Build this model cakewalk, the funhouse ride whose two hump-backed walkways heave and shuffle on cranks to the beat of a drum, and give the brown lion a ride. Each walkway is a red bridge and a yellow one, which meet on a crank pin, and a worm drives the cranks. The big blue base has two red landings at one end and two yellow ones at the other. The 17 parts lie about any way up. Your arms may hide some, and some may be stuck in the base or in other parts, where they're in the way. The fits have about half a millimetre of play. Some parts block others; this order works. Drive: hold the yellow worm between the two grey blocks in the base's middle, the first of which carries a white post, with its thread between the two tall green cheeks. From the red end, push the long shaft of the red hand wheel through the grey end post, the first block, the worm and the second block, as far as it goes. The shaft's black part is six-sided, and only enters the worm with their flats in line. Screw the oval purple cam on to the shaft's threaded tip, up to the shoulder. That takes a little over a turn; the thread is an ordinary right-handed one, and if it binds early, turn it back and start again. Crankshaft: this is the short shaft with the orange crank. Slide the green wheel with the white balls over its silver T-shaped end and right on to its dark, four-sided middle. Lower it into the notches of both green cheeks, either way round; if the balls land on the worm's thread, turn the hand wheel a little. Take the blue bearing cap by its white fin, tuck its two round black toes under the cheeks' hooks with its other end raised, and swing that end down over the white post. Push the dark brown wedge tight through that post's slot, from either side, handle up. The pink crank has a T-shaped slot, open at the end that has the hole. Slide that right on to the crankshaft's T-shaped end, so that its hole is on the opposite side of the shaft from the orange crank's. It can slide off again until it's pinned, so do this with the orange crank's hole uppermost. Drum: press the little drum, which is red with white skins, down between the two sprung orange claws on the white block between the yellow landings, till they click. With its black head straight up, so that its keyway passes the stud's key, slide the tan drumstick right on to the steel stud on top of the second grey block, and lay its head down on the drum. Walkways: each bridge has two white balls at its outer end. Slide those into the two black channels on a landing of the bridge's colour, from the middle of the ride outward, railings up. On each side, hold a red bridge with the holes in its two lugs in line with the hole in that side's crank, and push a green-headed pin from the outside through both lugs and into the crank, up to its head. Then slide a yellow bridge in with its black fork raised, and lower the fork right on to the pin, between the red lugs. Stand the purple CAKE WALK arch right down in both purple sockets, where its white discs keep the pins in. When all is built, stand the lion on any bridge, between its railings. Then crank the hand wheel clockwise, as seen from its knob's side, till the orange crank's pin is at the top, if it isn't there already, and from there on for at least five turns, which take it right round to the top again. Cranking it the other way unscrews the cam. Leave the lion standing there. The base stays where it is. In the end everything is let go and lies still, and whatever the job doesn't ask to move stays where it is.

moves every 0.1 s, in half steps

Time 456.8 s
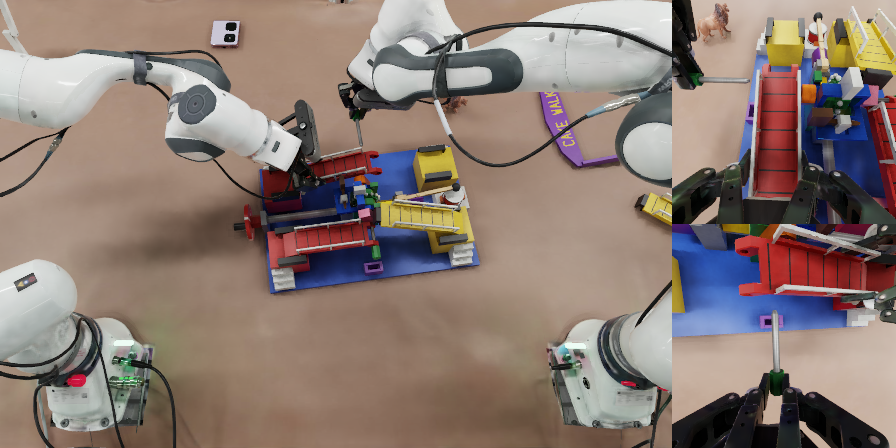C569 R510730405474597497404474487017e606619330 L491734369551585509517501401052e346647349

L474496493
L476496492
L478496490
L479496488
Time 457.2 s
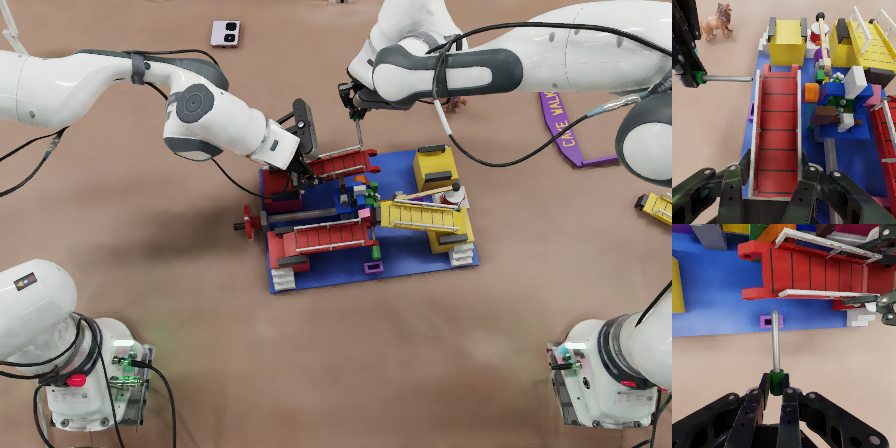C569 R510730405474597497404474487017e606619330 L490734370551585509517500402052e345647348

L479498488
L479498488
L479498488
L479498488
L479498488
L480498490
L482500491
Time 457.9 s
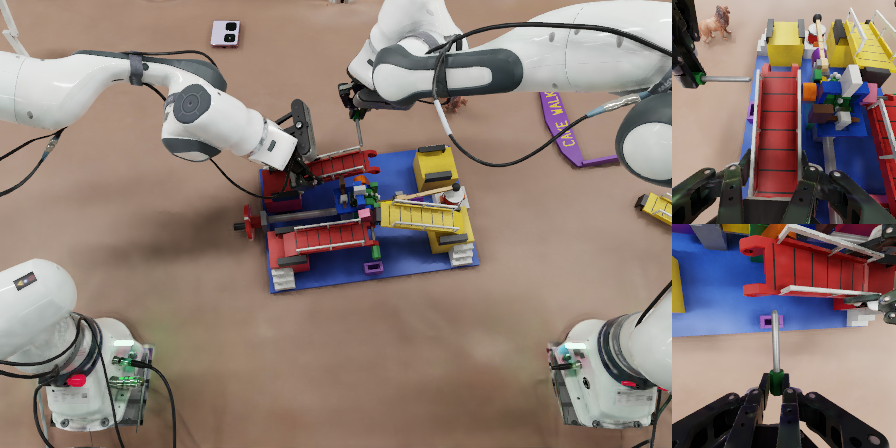C569 R510730405474597497404474487017e606619330 L490733369552585509516501401052e344647348

L482500491
L482500491
L482500491
L482500491
L482500491
L484500491
L484502493
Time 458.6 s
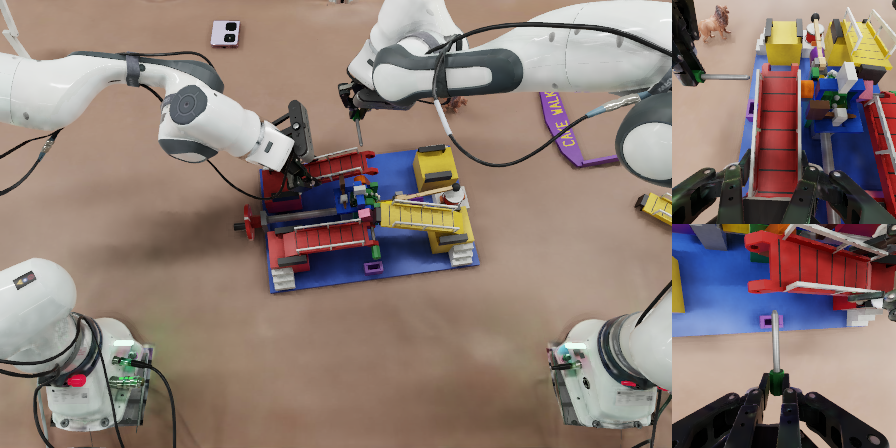C569 R510730405474597497404474487017e606619330 L488733368553585509516500401052e343647347

L491502498
hold
L506502499
L508502499
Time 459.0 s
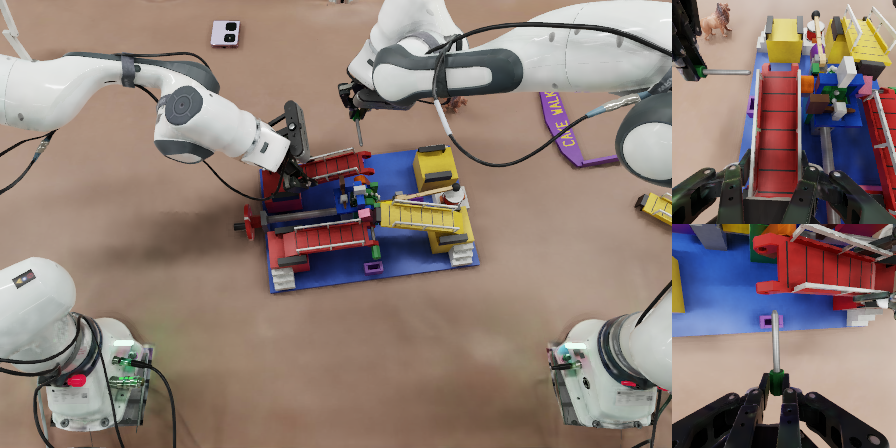C569 R510730405474597497404474487017e606619330 L487733368552585509516500401052e341647347

L508502499
L508502499
L508502499
L508502499
L508502499
L508502499
L508502500
L508500500
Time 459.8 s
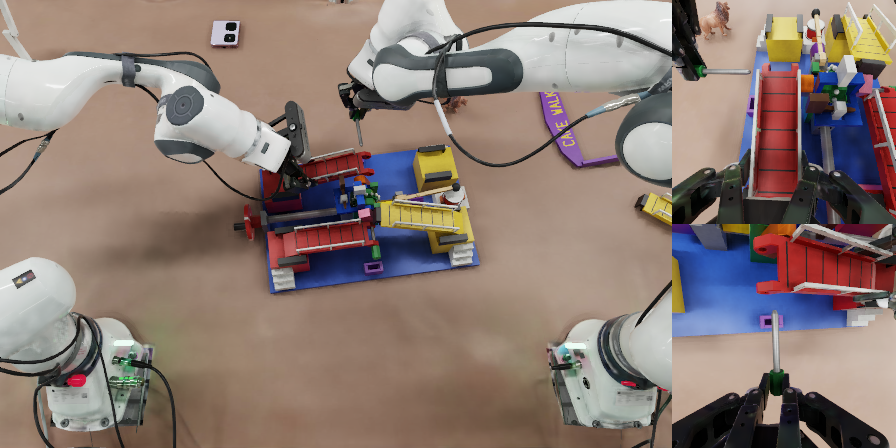C569 R510730405474597497404474487017e606619330 L486733368552585509516501401052e341646347

L508500500
L508500500
R495502495 L502500500500502500490
R490502492502498500490 L494502499
R488504488 L487500496
R488504488 L481500495
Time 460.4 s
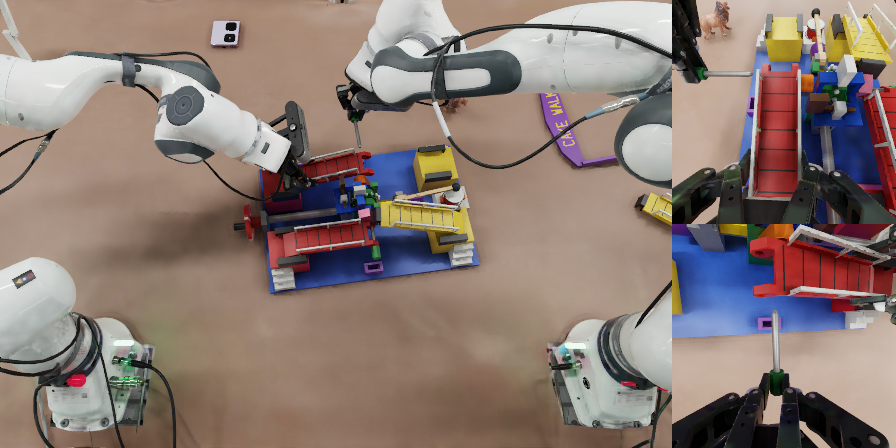C569 R508730404474596497404474486017e605619330 L486733368552585509516501401052e341646347

R490506490 L475500495
R493506493 L468500494
R497506496 L468500494
R497508496 L466500494
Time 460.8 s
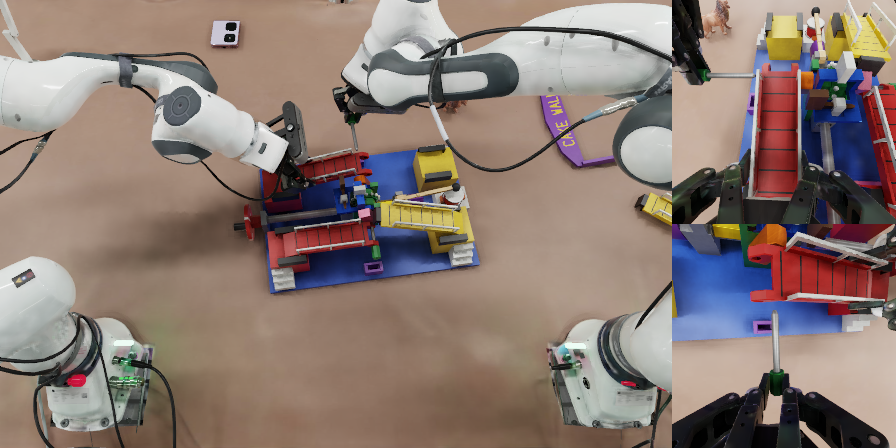C569 R507730402474596496405474486017e605619330 L485733368551585509516501401052e340646346

R497508496e507502507 L466500494
R499508496e510502508 L469500496
R497508494 L471500495
R497508493 L475500495
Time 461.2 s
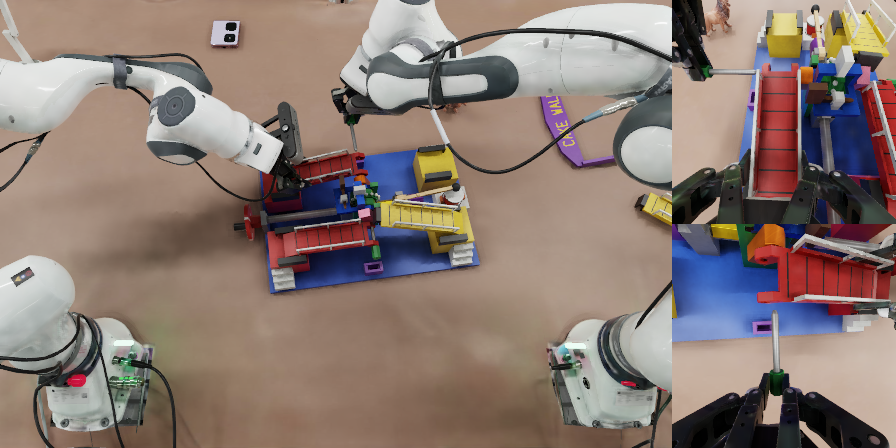C569 R506730402475597497404475486017e605619330 L483733368551585509516501401052e338646345

R499508494 L477500496
R501508494 L479500496
R501508496 L481500495
R503508495 L483500497
R503508495 L483500497
R503508495 L483500497
R503508495 L483500497
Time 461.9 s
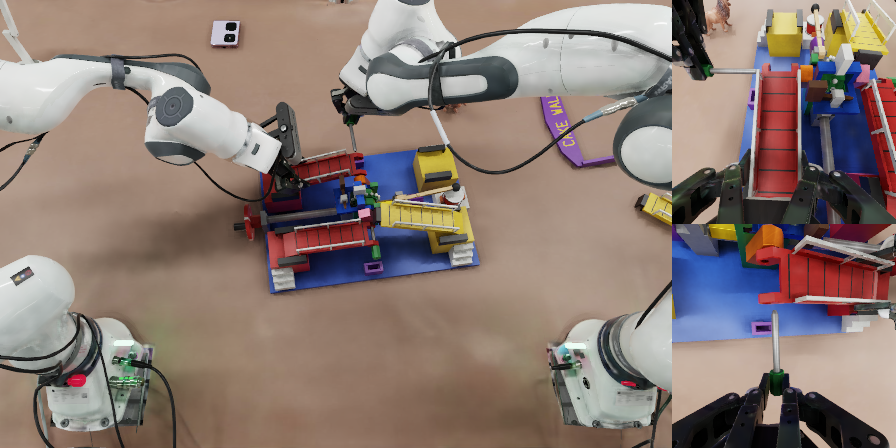C569 R506731402475597497404475486017e605619330 L482733368551585509516501401052e337646345

R503508495 L483500497
R503508495 L483500497
R502506498 L487500498
L494500499
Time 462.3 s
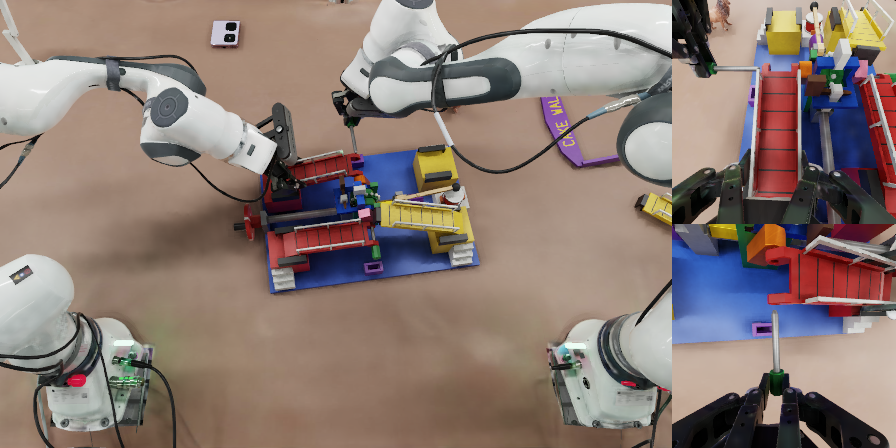C569 R507732401474597497404474486017e606620331 L480733367552585509515501401052e336646344

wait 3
R498498498
R497496494
R499496492
R500498490
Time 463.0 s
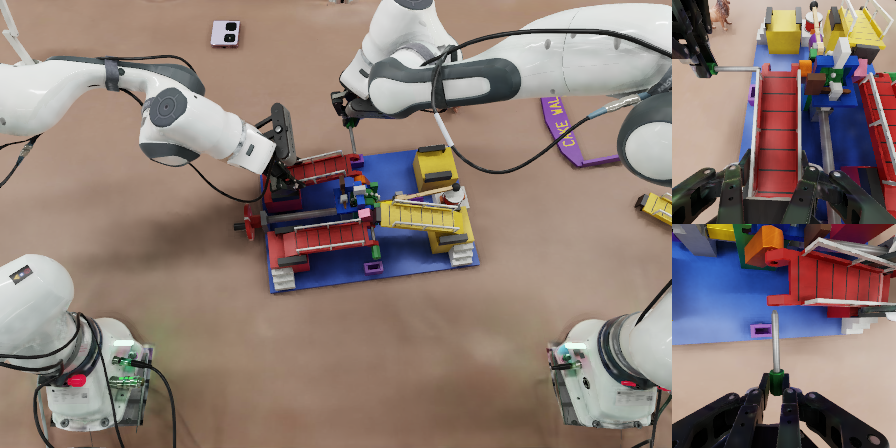C569 R506732401474596497405474486017e606620331 L480733367551585509515501401052e336646344

R503498485
R506498480
R509496474
R513494469
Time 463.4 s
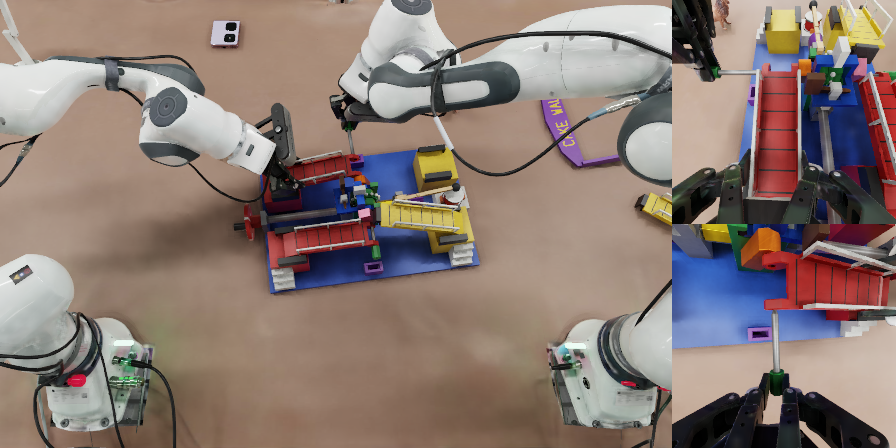C569 R505733399473596497405473486017e606619330 L480733367551585509515501401052e336645344

R515490463
R519488452
R522488443
R522490433
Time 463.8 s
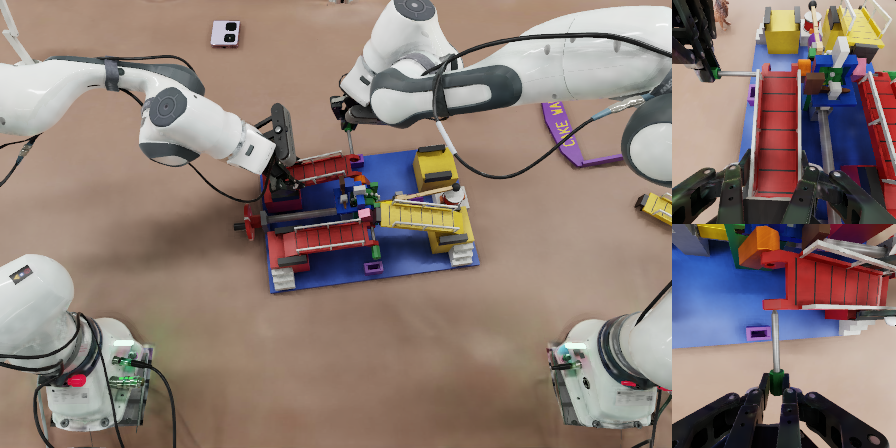C569 R505732399471596500405472486017e606618330 L480733367551585509514501401052e336645343

R522492425497498494490
R523494416495498493490
R524496410493498493490
R525498404490496492490
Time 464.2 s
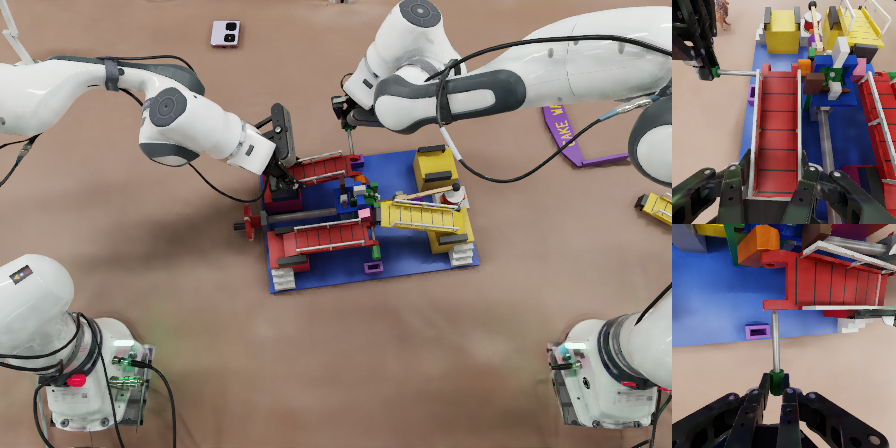C569 R505731399469595504406470486017e607617328 L480733367552585509514501401052e336645343

R525500404488496490490
R525502398488496488490
R525504394486496488490
R526504389486496488490
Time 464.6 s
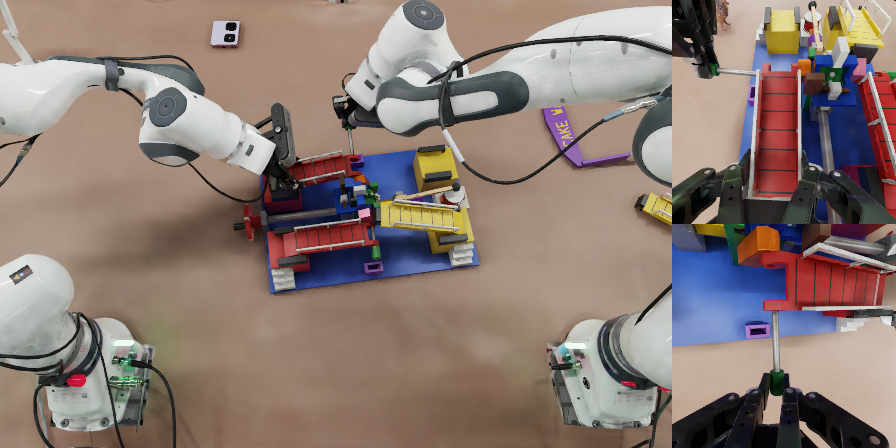C569 R505731399468595505406469486017e608616328 L480733367552585509514501401052e336645343

R525506383485494486490
R525506383485494486490
R525508383483494487490
R525510383483494487490
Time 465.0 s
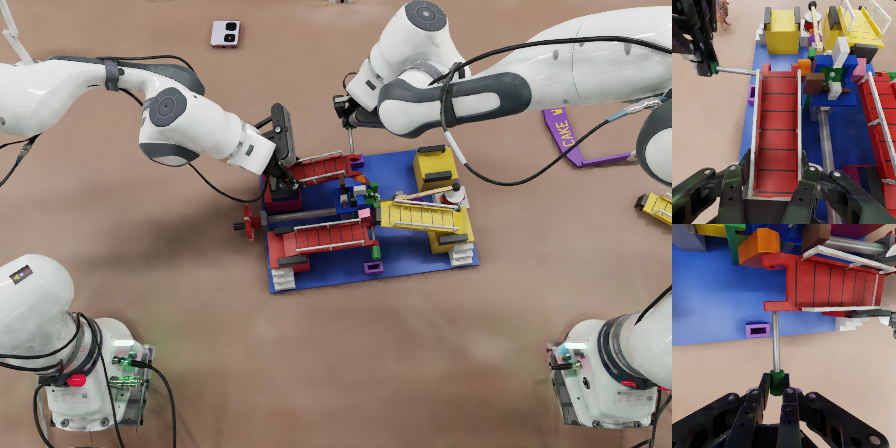C569 R506730399468594506406469486017e608615327 L480733367552585509514501401052e336645343

R523512386483494485490
R523514386481494485490
R523516386481494485490
R523516386481494485490
R523516386481494485490
R523516386481494485490
R523516386481494485490
R521516386481494485490
R521516386481494485490
R521516386481494485490
R500500500500500500490
hold
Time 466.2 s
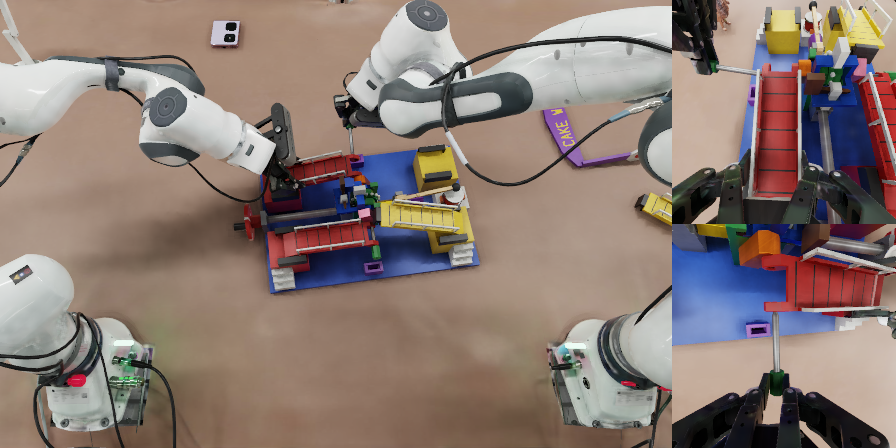C569 R506729399468594507406469486017e608614327 L480733367552585509515501401052e336645344

hold
R499502496
R499502494
R499502494 L496500499
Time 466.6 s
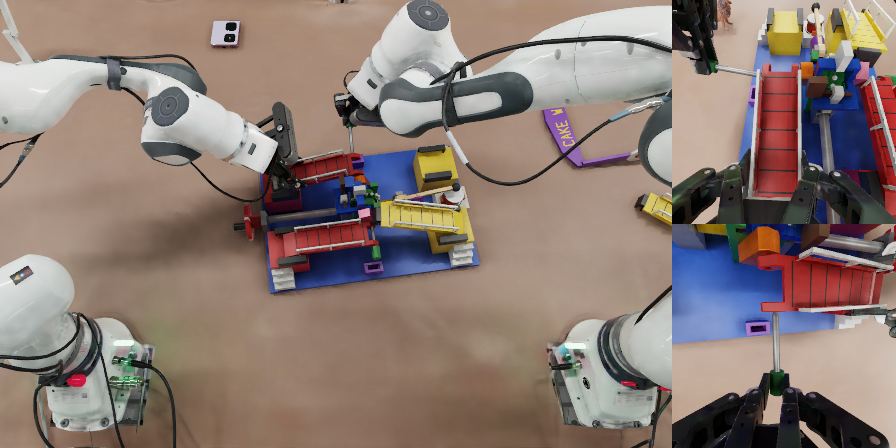C569 R506729400467594507406469486017e608615327 L481733367552585509516500401052e336645344

R499502494 L495500497
R499502494 L495500497
R500502498 L495500497
R498502502 L495500497
R499508504491496494490 L495500497
R501512506482494489490 L495500497
R501514508475492486490 L496500499
R498516509473490489490 L496500499
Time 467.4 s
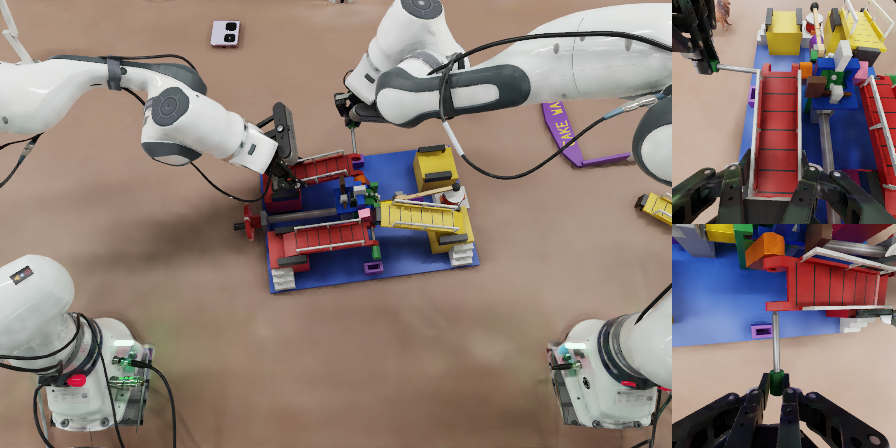C569 R508730400473596500405473487017e608617329 L481733367552585509516501401052e337645344

R494514509476490492490 L496500499
R489512508479492496490 L496500499
R487506505484494499490 L496500499
R484498503490496502490 L496500499
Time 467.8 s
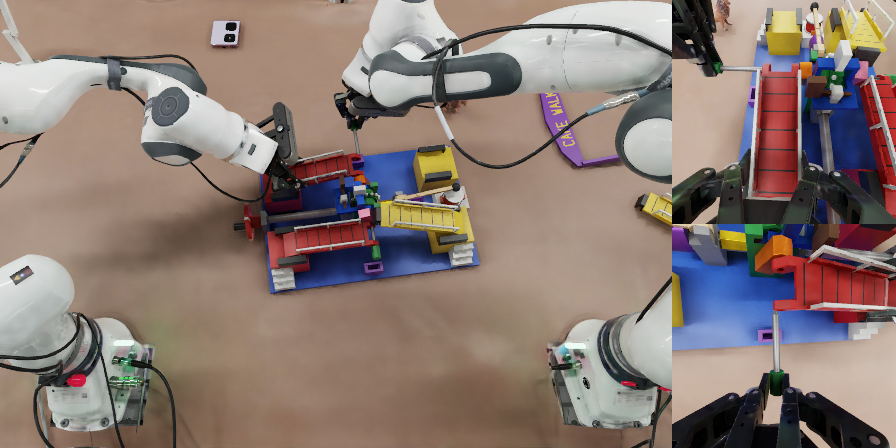C569 R508733400477597492404477487017e606621332 L481733367552585509516501401052e337645344

R484494503493496503490e503518518 L496500499
R486490501494496503490e507512513 L496500499
R490490502494496503490 L496500499
R494492503 L496500499
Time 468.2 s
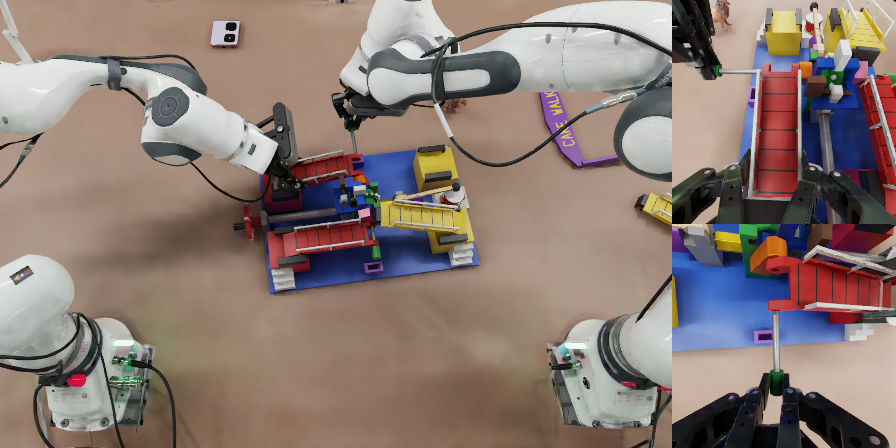C569 R507733399476597491404475486017e606622333 L481733367552585509515501401052e337645344

R497494505 L496500499
R497494505 L496500499
R497494505 L496500499
R497494505 L496500499
R499494504 L496500499
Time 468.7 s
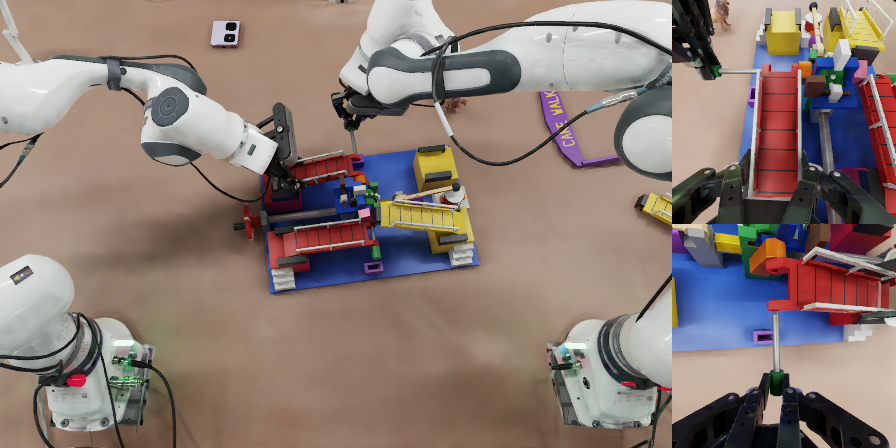C569 R507732399476597490404475486017e607622333 L481733367552585509515501401052e336645344

R499496506 L496500499
R499498506
R500500508
R500500510
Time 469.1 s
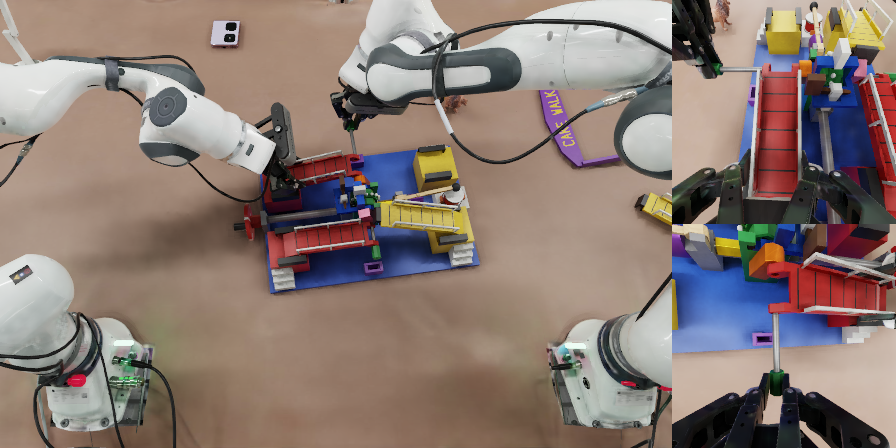C569 R506732398476596488404475486017e607623334 L480733367552585509515501401052e336645344

R502500510
R502500510
R503498507502500502490
R503496506
R504496501
R506496499
R509498492
R510498488
R511498482
R513498473
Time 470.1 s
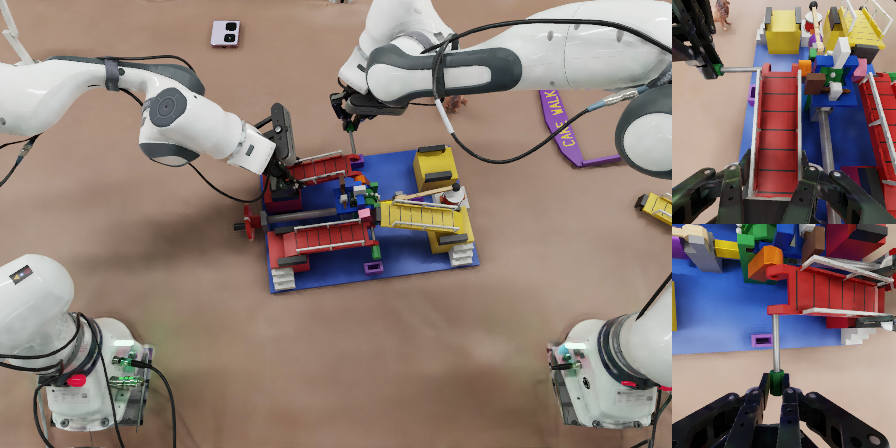C569 R506732398476596488404474486017e607623334 L480733367552585509515501401052e336645343

R512496467e522470486
R515496461e523466481
R514496457
R515494463
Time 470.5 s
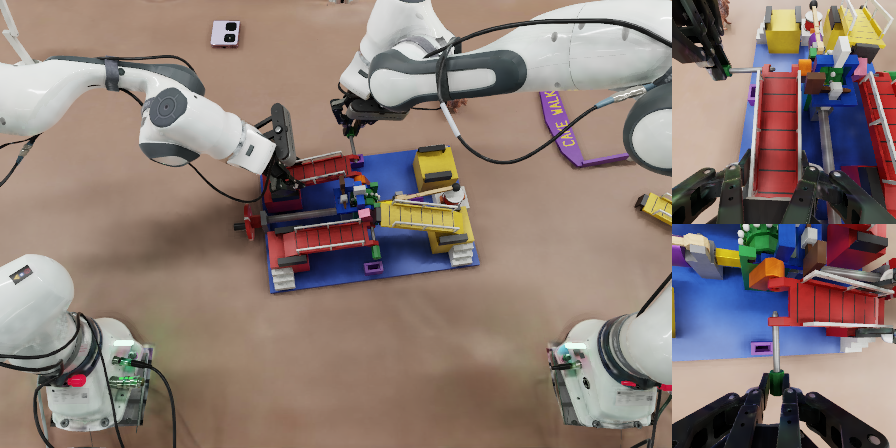C569 R506732394476596486405474484017e609622334 L480733367551585509515501401052e336645343

R515492473506504501490
R516492475506506501490
R516490477506506501490
R516490477504506501490
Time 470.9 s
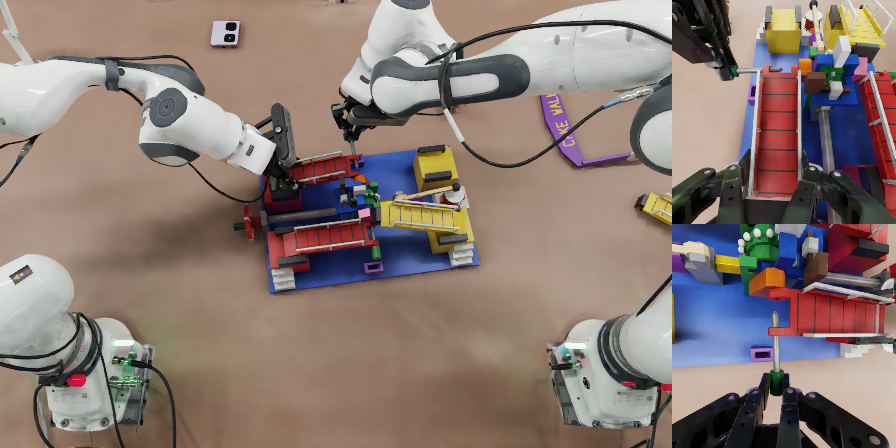C569 R507733392475596487405473484017e609620333 L480733367551585509515501401052e336645343

R516490477504506501490
R514490479504506501490
R515490481504506499490 L504498501
R514490485504506499490 L504498501
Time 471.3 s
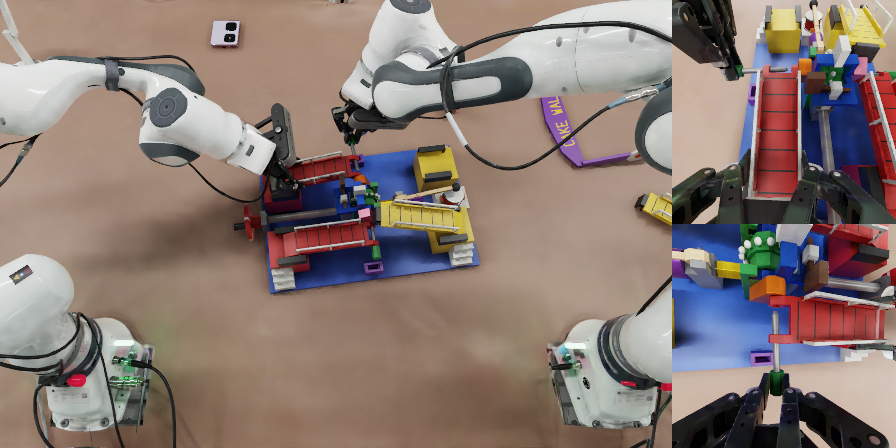C569 R507733390475596487405473484017e610619332 L480733367551585509515501401052e336645343

R514490487504506499490 L504498501
R513490492504506501490 L504498501
R513490492504506501490 L504498501
R513490492504506501490 L504498501
R513490492504506501490 L504498501
R513490492504506501490 L504498501
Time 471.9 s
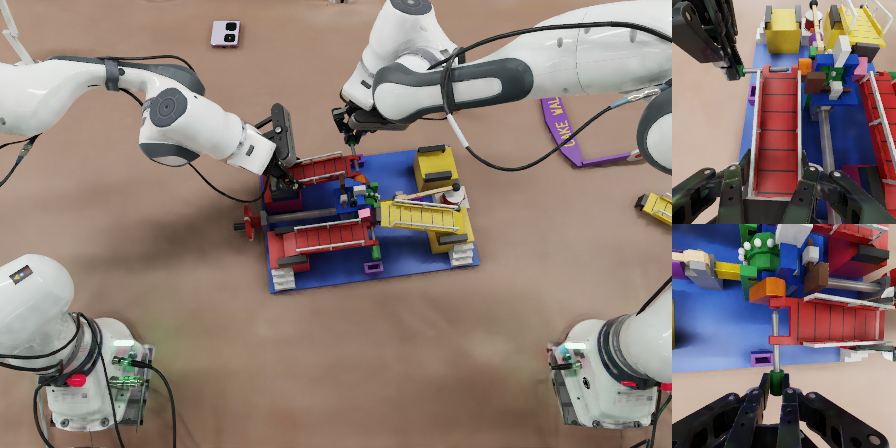C569 R507732389475596488405473484017e610618332 L480733367551585509515501401052e336645344

R513490492504506499490 L504498501
R513492492 L504498501
R511494492
R507494497
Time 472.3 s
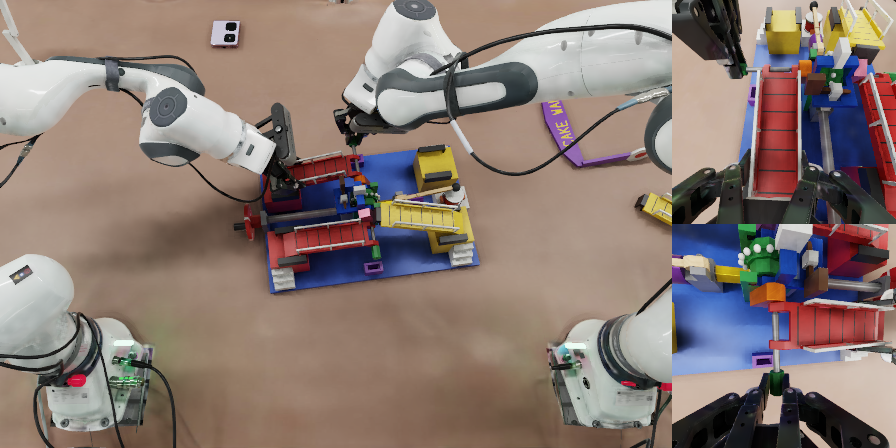C569 R508732388475596490405473485017e611617330 L480733367552585509515501401052e336646344

R506496499
R506496501
R504496501
R504496501
R504496501
R504496501
R504496501
R504498501
R504498501
R504498501
R504498501
R506496499
R506496497
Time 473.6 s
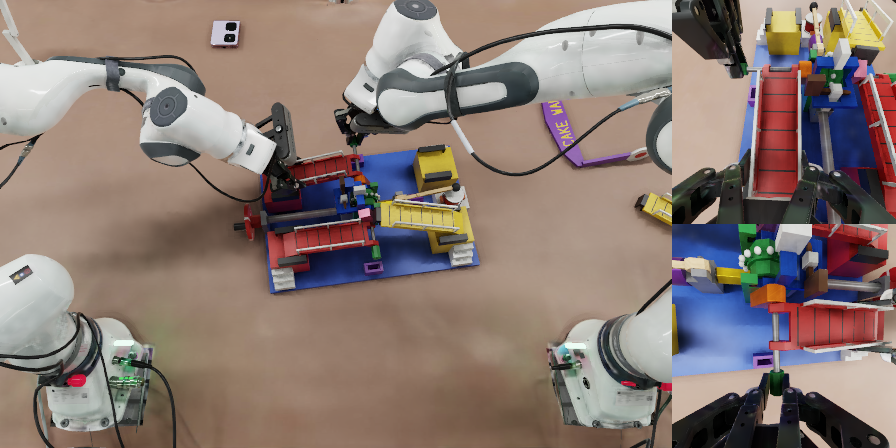C569 R508731388475596490405473486017e611616330 L480733367552585509515501401052e336646344

R505496493 L500500500500500498490
R504498491
R504498487
R504500487
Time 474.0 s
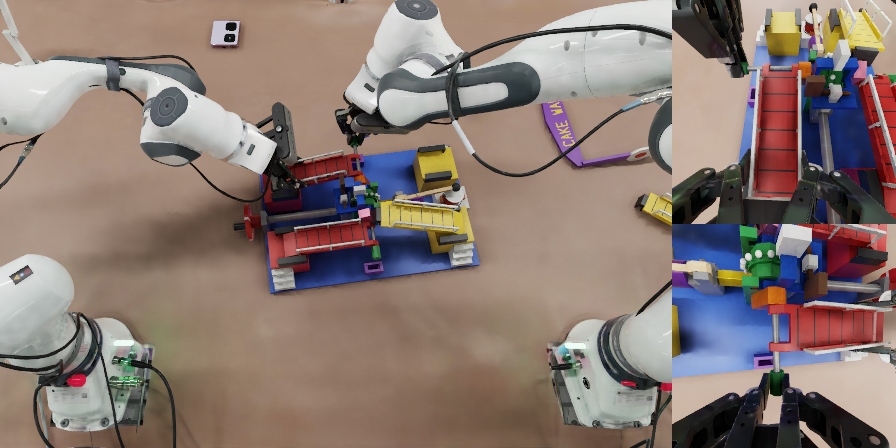C569 R509731388475596490405474486017e611615329 L480733367552585509515501401052e336646344

R503500485
R503502483
R503502483
R503502481 L496502499
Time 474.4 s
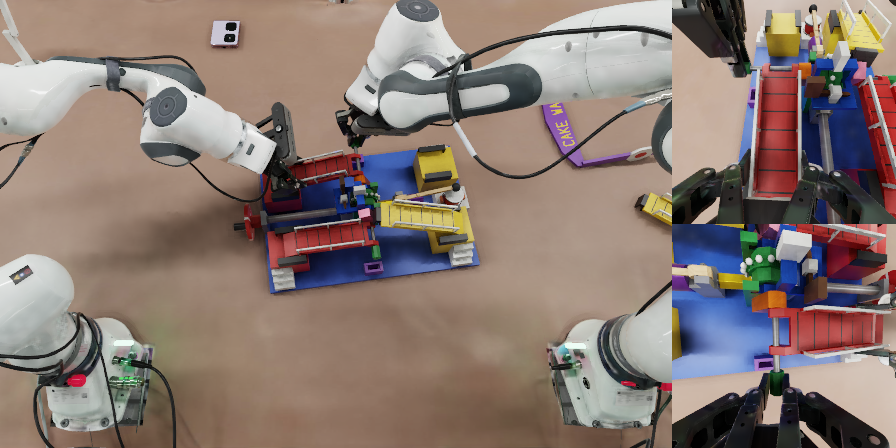C569 R509731387475596490404474486017e611615328 L481733367553585508515501401052e336646344

R503504481 L496502499
R503504481 L496502499
R501504486 L496502499
R501504486 L496502499
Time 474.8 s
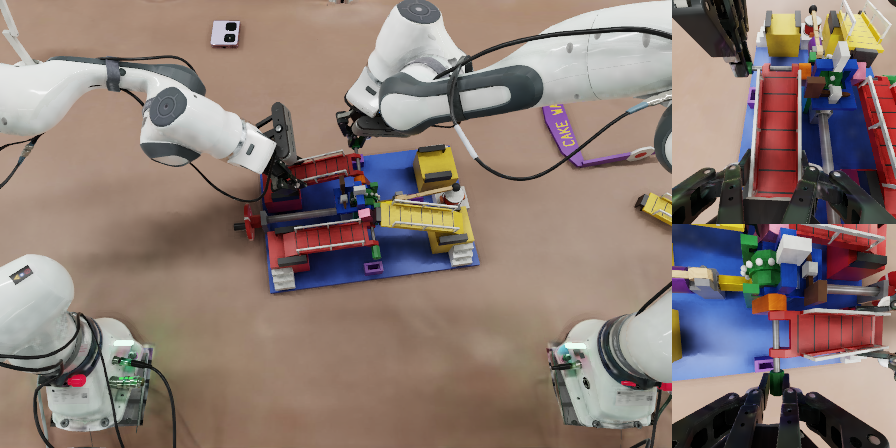C569 R509730386475596491405474486017e611614328 L481733367553585508515501401052e336646344

R501504486 L496502499
R501504486 L496502499
R501506486 L496502499
R501506486 L496502499
R501506486 L496502499
R501506486 L496502499
R501506486 L496502499
R501506486 L496502499
R501506486 L496502499
R501506486 L496502499
R501506486 L496502499
R500506492 L496502499
R500506498 L496502499
R498506502 L496502499
R497508507 L496502499
R496508513 L496502499500498502490
R496508513 L496502499
R496508513 L496502499499498504490
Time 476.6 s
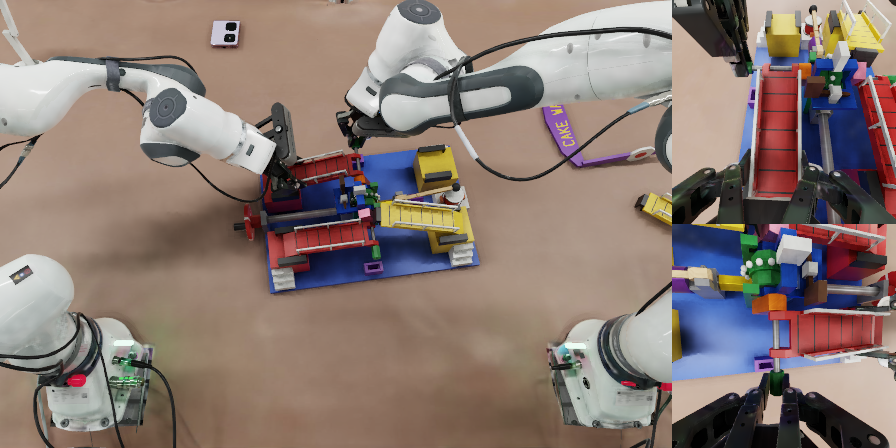C569 R509730386475596491405473486017e611614328 L481733367553584509515501401052e336646344

R496508513 L496502499
R496508511 L496502499
R496508511 L496502499
R498508509 L496502499
R498508509 L496502499
R498508509 L496502499
R498508509 L496502499
R498508509 L496502499
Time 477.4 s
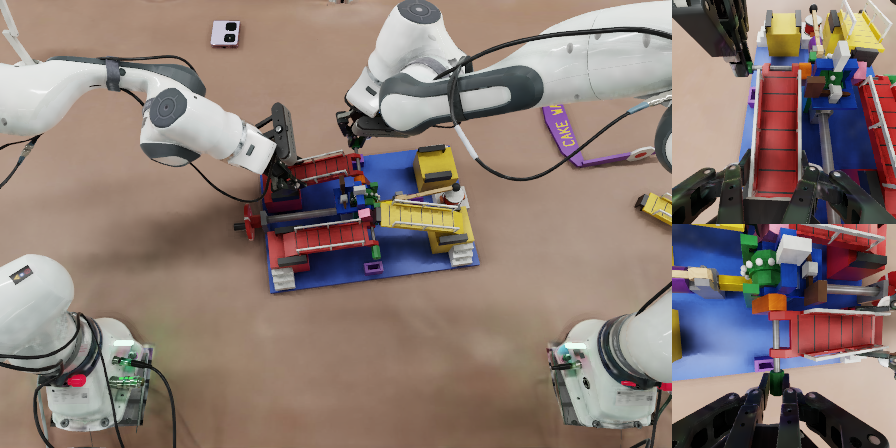C569 R509730386475596491405474486017e611614328 L481733367552585509515501401052e336646344

R498508509 L496502499
R498508509 L496502499
R498506509 L496502499
R498504509
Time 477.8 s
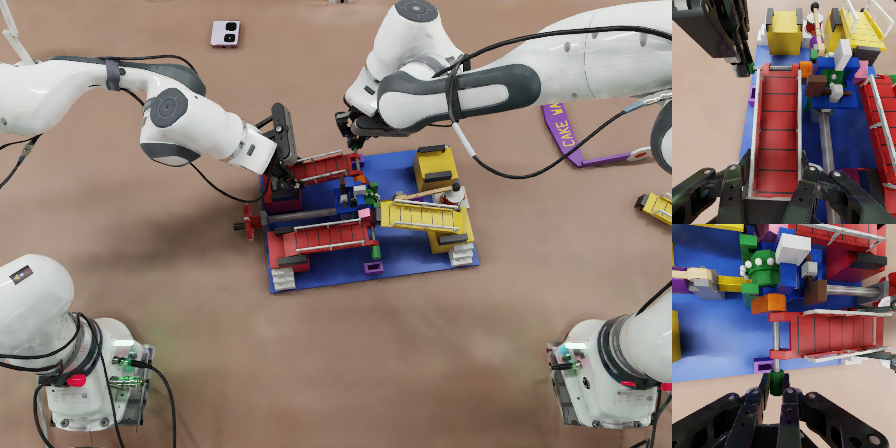C569 R509731386475596489404474486017e611615329 L480733367552585509516501401052e336646344

R500502510
R500500508
R501500508
R501500508
R501500508
R501500508
R501500508
R501500508
R501500508
R501500508
R501500508
R501500506
R503502504
R502502500
R504502497
R503502493
R504502489
R503502485
R505502483
R506502478
R507502474
R507502470
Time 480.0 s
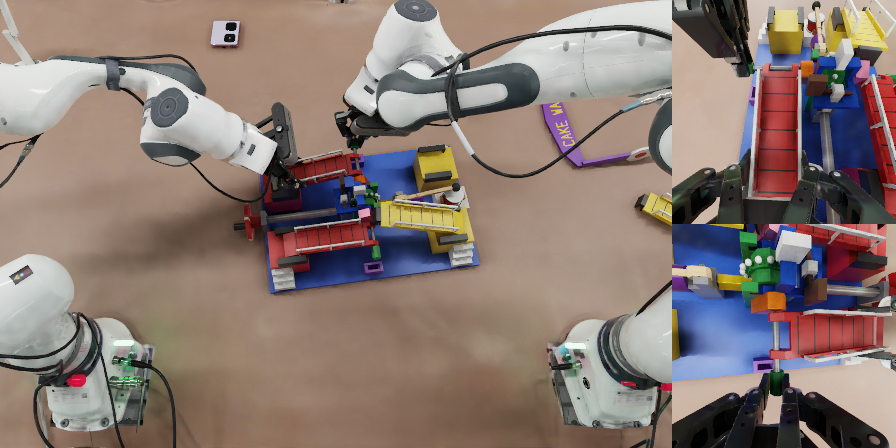C569 R508731386475596489405474486017e611615329 L480733367551585509517501401052e336646344

R508500468
R508500466
R509500464
R509498464
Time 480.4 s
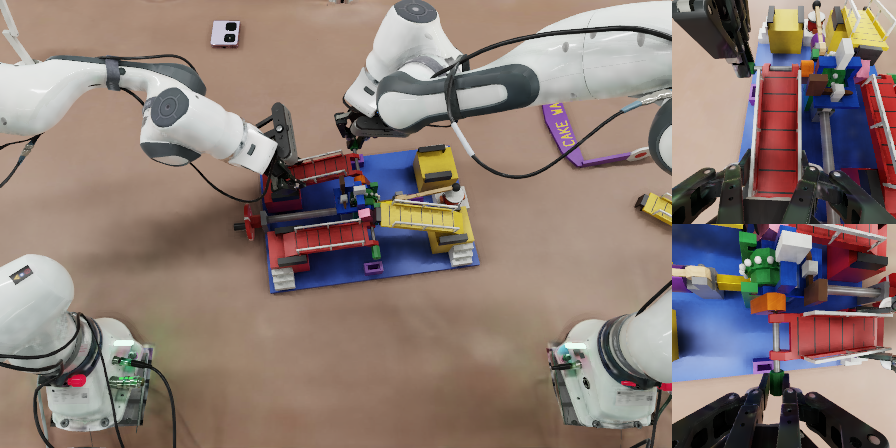C569 R508732386475596489405473486017e611615329 L480733367551586509517501401052e336646344

R510498466
R510496466
R508496468
R508496468
R509496470
R509494470
R509494470
R509494470
R509494470
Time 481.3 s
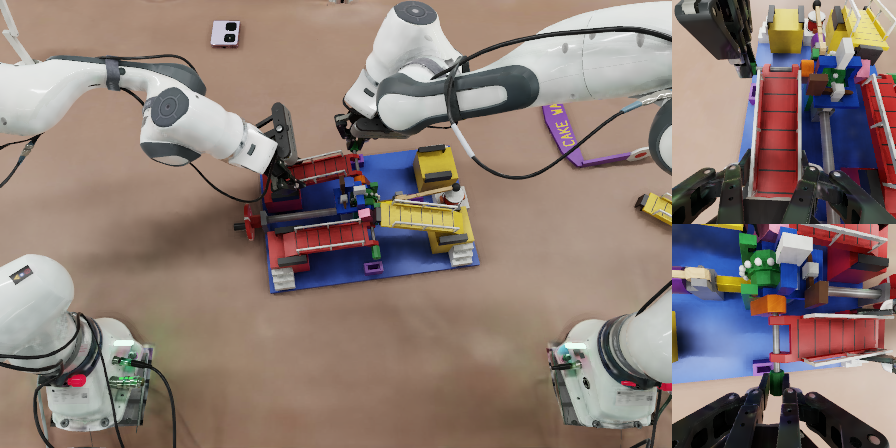C569 R508732385475596489405473486017e611615329 L480733367551586509517501401052e336646344

R509494470
R509494472
R509496474
R508498476
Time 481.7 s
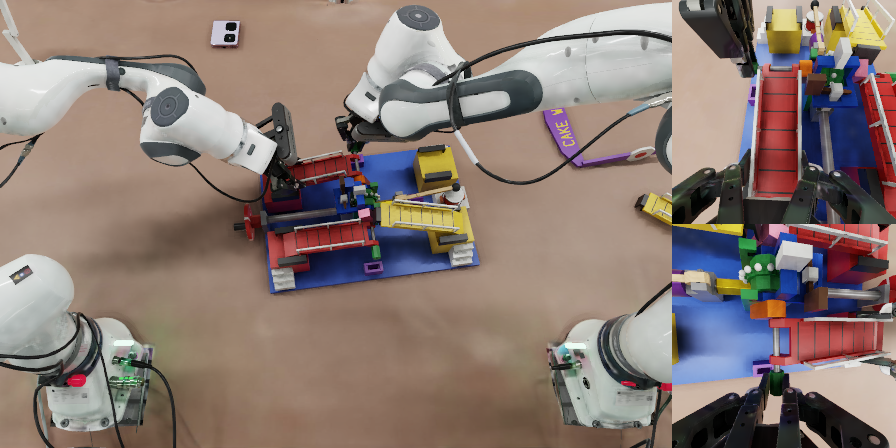C569 R509731384474596491405473486017e611613327 L480733367551586509515501401052e336646344

R508500480
R507502482
R507502482
R507502482
R507502482
R507502482
R507502482
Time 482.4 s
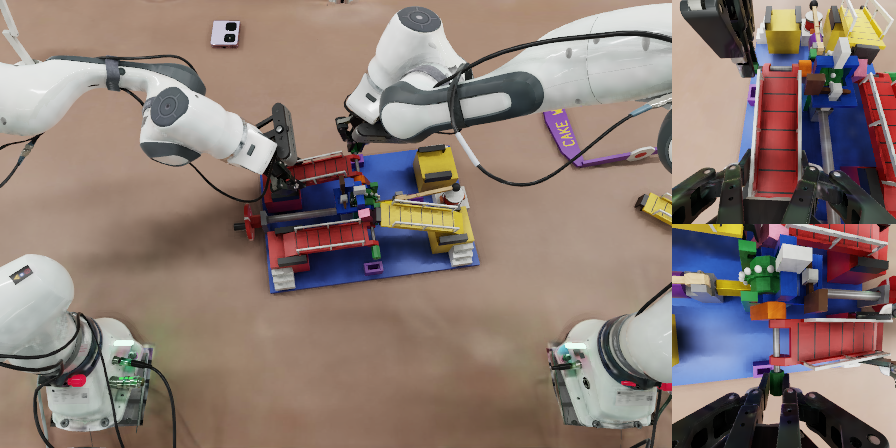C569 R509731384474596491405473486017e611613327 L480733367551586509515501401052e336646344

R507502482
R505502485
R506500491
R506500497
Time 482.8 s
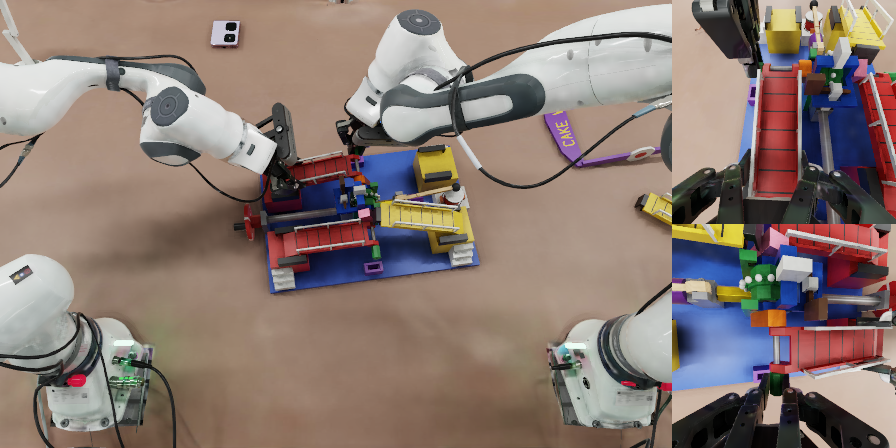C569 R509731382475596491405473485017e612612326 L480733367551586509515501401052e336646344

R504500499
R504500499
R504500499
R504500499
R504500499
R504500499
R504500499
R504500499
R504500499
R504500499 L500500500500500498524
R504500499 L500500500500500498524
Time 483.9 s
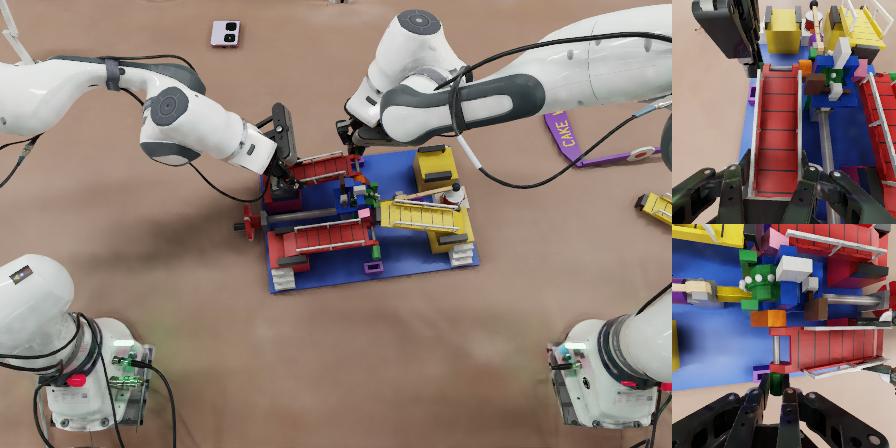C569 R509731382475596491405473485017e612612326 L480733367551586508515501401054e336646344

R504500499 L500500500500500498524
L500498502502500500520
L507490513504500497508
L509486517506500497500
